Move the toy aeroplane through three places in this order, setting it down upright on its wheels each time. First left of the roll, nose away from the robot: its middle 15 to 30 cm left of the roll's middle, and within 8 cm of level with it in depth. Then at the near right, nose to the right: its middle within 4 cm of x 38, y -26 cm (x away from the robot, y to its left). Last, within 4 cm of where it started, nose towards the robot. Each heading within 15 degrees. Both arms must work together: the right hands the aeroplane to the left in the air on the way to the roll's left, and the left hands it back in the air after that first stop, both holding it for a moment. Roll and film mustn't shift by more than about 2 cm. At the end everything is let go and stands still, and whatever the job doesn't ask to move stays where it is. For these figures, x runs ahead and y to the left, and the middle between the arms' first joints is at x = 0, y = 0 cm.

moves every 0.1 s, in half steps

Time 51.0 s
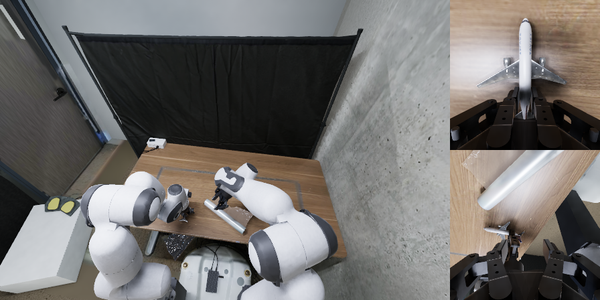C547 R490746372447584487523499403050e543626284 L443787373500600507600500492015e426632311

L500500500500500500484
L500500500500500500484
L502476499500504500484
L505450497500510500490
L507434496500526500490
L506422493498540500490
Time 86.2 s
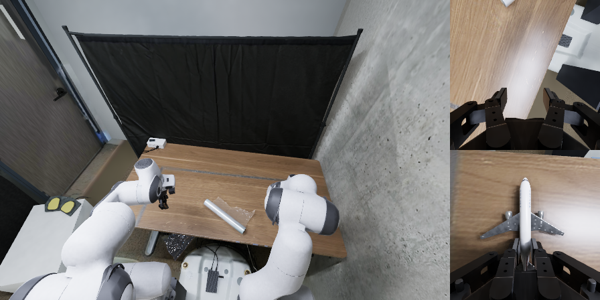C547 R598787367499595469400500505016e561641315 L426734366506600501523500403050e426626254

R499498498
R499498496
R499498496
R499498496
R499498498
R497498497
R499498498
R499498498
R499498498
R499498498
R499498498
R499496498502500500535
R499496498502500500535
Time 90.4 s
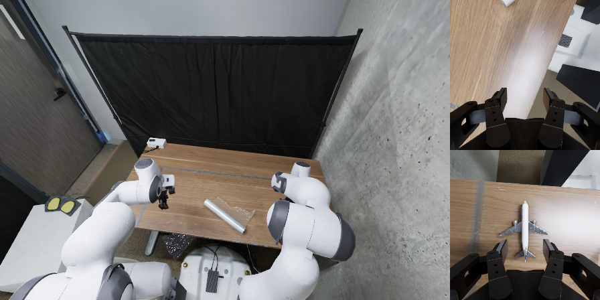C547 R598759366499595469400500504050e558630296 L426734366506600501523500403050e426626254

hold
hold
hold
hold
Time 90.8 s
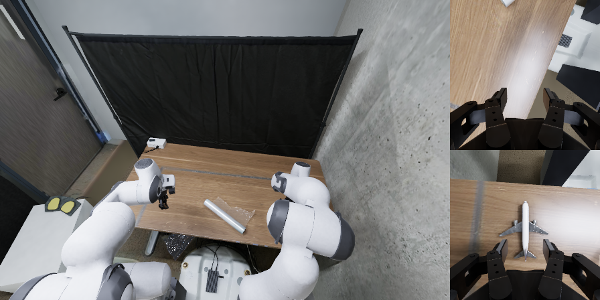C547 R598759366499595469400500504050e558630297 L426734366506600501523500403050e426626254

hold
hold
hold
hold
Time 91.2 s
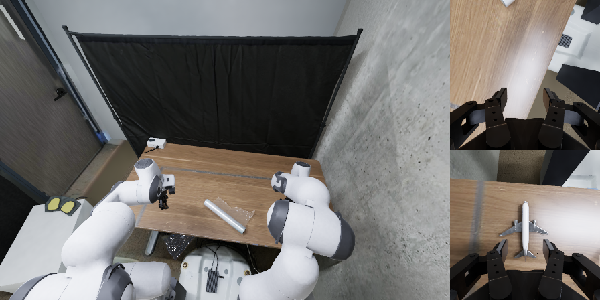C547 R598759366499595469400500504050e558630297 L426734366506600501523500403050e426626254

hold
hold
hold
hold
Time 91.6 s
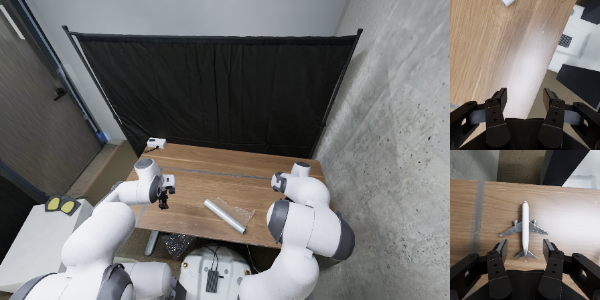C547 R598759366499595469400500504050e558630297 L426734366506600501523500403050e426626254

hold
hold
hold
hold
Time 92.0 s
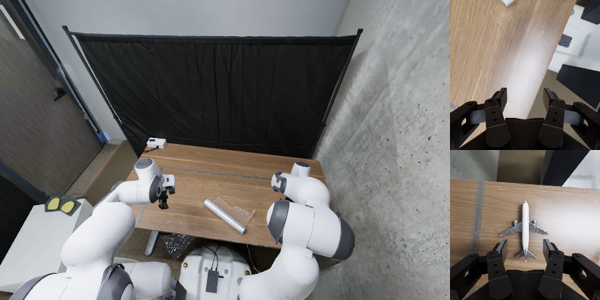C547 R598759366499595469400500504050e558630297 L426734366506600501523500403050e426626254

done
